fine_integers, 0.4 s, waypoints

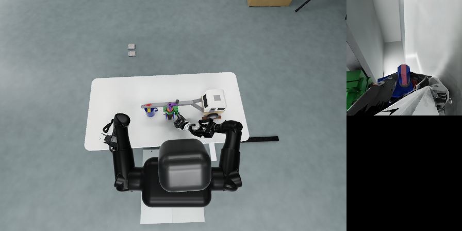R 446 -18 46, 87 48 -10, -13 3 -99, 19, tips -17 122 198, -18 161 214, -29 117 165, -49 121 160, -70 124 156. L 294 437 29, 35 -17 -92, 38 92 -3, 36, tips 19 102 206, 21 168 209, 30 114 158, 51 119 153, 72 125 149. Camera 2 26 1207, 35 -1 -94, 0 -100 1
44608,-1815,4633,-14457,9405,-7325,1935,-1740,12166,19785,-1777,16059,21415,-2867,11716,16484,-4942,12113,15992,-6983,12407,15552,29360,43665,2907,5294,27005,-1453,3596,1904,10230,20644,2085,16839,20910,3016,11427,15758,5095,11927,15303,7168,12456,14882

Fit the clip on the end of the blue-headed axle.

44357,-1407,4474,-14415,9318,-7369,0,-1733,12096,19813,-1776,16084,21416,-2867,11716,16484,-4942,12113,15991,-6983,12407,15551,29498,43957,1503,5549,27049,-1247,3483,1912,10356,20639,2095,16749,20915,3008,11428,15737,5095,11927,15302,7168,12456,14882
